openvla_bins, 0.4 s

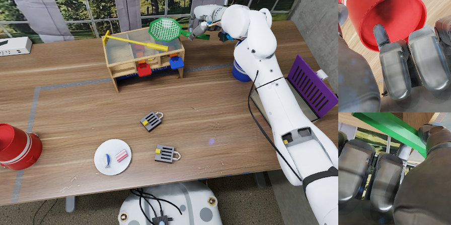R 77 -277 775, -24 39 89, -13 89 -43, 15, tips -53 -150 231, -51 -174 232, -23 -143 136, -2 -144 133, 17 -150 125. L -533 125 627, -17 47 86, -8 -88 47, 34, tips -79 142 219, -80 186 221, -45 148 126, -24 151 123, -4 157 116. Camera 772, -1 -47 -89

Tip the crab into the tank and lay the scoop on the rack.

101 106 146 127 118 110 0 128 128 128 128 128 128 128 128 128 128 128 128 128 128 128 128 128 128 128 128 128 91 128 128 128 128 128 128 128 128 128 128 128 128 128 128 128
